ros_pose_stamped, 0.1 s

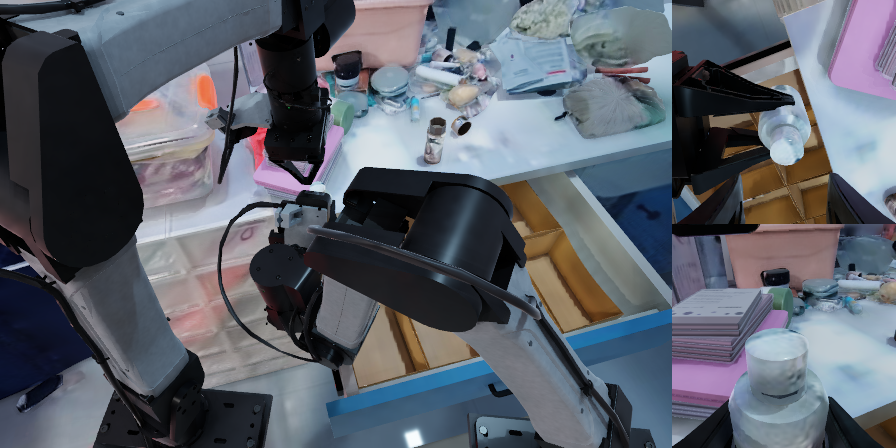R 301 90 73, 100 -7 -3, -7 -100 -3, 40. L 303 99 162, 5 -1 -100, 100 0 5, 42. Camera -89 2 567, 59 9 -80, 10 -99 -5
right_pose: {position: {x: 0.3010, y: 0.0904, z: 0.0730}, orientation: {x: 0.717, y: -0.033, z: 0.696, w: 0.015}}
right_gripper: {position: 0.0401}
left_pose: {position: {x: 0.3031, y: 0.0993, z: 0.1623}, orientation: {x: 0.707, y: 0.706, z: 0.017, w: 0.022}}
left_gripper: {position: 0.0420}

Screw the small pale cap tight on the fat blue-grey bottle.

right_pose: {position: {x: 0.2981, y: 0.0872, z: 0.0749}, orientation: {x: 0.716, y: -0.039, z: 0.697, w: 0.027}}
right_gripper: {position: 0.0291}
left_pose: {position: {x: 0.3023, y: 0.0874, z: 0.1610}, orientation: {x: 0.723, y: 0.691, z: 0.019, w: 0.013}}
left_gripper: {position: 0.0412}
